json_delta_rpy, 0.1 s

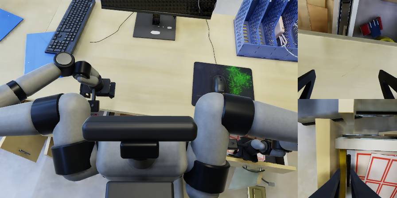R 97 -419 -106, -6 30 -95, 99 -12 -10, 14. L 309 185 74, 2 2 -100, 2 100 2, 89. Camera -113 -9 859, 46 -1 -89, -1 -100 1

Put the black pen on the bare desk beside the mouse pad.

{"right": {"position": {"x": 1.6, "y": 1.0, "z": -2.9}, "grip": 0.18}}
